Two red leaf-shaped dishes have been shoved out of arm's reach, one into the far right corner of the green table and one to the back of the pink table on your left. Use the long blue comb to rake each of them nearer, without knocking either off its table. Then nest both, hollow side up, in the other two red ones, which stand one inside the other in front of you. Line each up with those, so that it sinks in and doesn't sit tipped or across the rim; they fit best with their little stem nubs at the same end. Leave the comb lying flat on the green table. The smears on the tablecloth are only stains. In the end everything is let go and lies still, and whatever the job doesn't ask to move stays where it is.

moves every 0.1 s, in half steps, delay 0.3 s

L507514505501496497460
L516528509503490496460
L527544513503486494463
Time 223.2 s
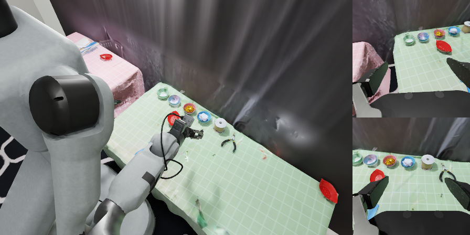C552 R523698395542560568584502446101e447640264 L424694440561557555568499426101e314620344

L534552513503484494483e533546519
L534560513503482494493e532550530
L541562509503484494500
L542566507503484494500
L542564507505484493500e550550530
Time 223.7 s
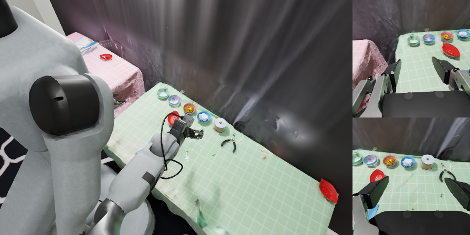C552 R523698395542560568584502446101e447640264 L430703445556551565576499436055e321628345

L540566503503486494500e542548543
L544568497504490495500
L544566492504488495500
L543566488503490496500e554540537
L542564484503492496500e543536550
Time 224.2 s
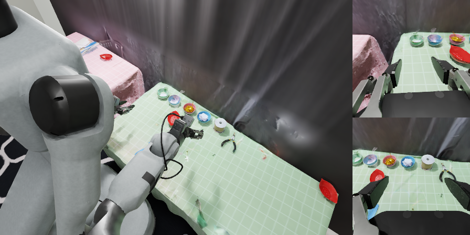C552 R523698395542560568584502446101e447640264 L439718447549545575585496447055e333639351

L544562481505498497500
L543560466
L539556458503502501500e540522533
L532548451501506502500e522518540
L530542443501512502500
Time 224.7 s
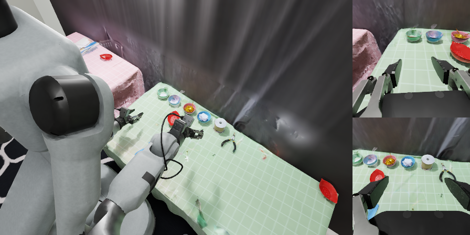C552 R523698395542560568584502446101e447640264 L449732443546540579588495452055e346647357

L519532435499512503500
L514528429497512504500
L508518427497512504500e484500520
L503516426497514504500e476498527
L503508426498518505500
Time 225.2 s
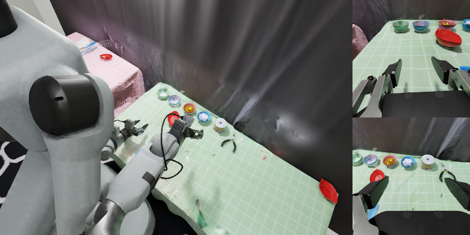C552 R523698395542560568584502446101e447640264 L455741429551540576584496446055e350650361

L499506426496516505500
L493502424496514505500
L491500425497514506500e470492512
L491498425497514506500e468492517
L493494429497516504500
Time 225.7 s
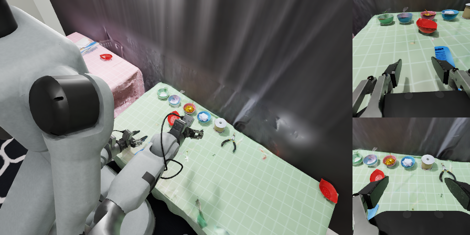C552 R523698395542560568584502446101e447640264 L455743411558545568577498437055e345649362

L496494454496510502500
L492498461497508504500
L493496463499508503500
L492496459497508504500e485496515
L490498469497506504500e486498521
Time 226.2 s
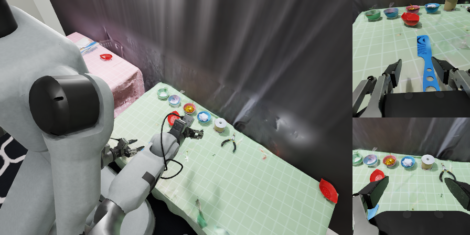C552 R523698395542560568584502446101e447640264 L453742398562548562571499430055e339647363

L498496476500506500500
L500496479500506500500
L498498483
L494498485499504503500
L495498482
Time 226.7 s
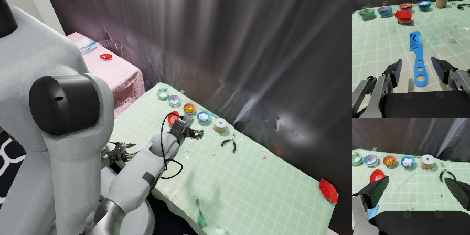C552 R523698395542560568584502446101e447640264 L452742390564550558567499426055e337646365

L496498484498504501500e495500516
L497500486e496502518
L500498496
hold
hold
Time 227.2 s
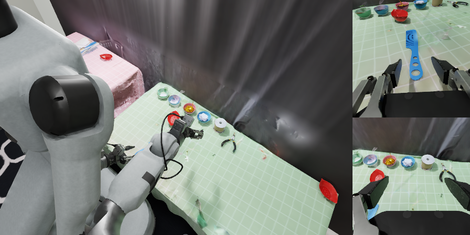C552 R523698395542560568584502446101e447640264 L451742386565552556565499424055e336645366

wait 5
L501504502499500503500
L503510505
L506512506497500504500
L506514506496500505500
L507512505
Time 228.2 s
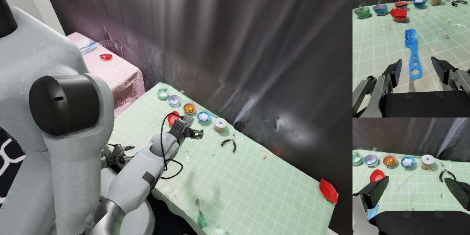C552 R523698395542560568584502446101e447640264 L451742386565553555565500424055e336645367

L507510508498498501500
L504514507497498504500e512508514
L504516507e512508518
L506510503
L500512500
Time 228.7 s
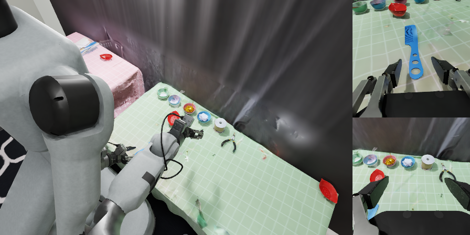C552 R523698395542560568584502446101e447640264 L452746388562556554566500425055e337646368

L501514497498500501500
L504514498
L504510500
L503508501
L502508499e509506513
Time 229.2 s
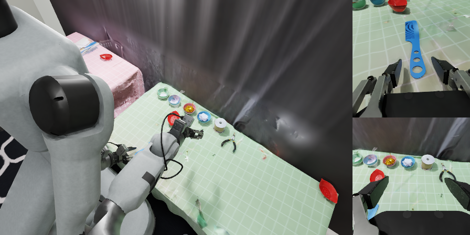C552 R523698395542560568584502446101e447640264 L452749388562557554565500424055e339648370

L502508499e510506515
L504506498
L500508500
L499510498
L501508497
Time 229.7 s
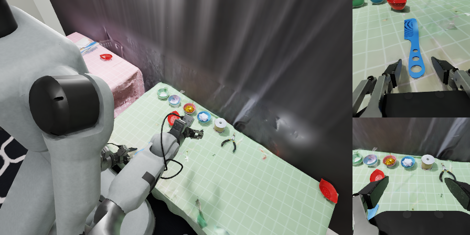C552 R523698395542560568584502446101e447640264 L453750388562557554565500424055e341648372

L500500500
L500500500
hold
hold
hold
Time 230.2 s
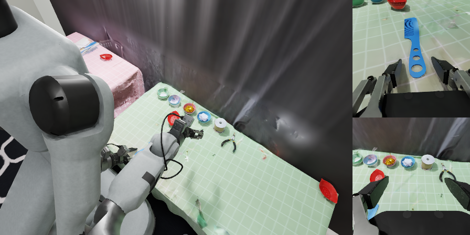C552 R523698395542560568584502446101e447640264 L453751389562557554565500424055e342649372

L502500499500500500460
L500500500500500500460
L499502498500500500460
L499502498500500500473
L499502498500500500473
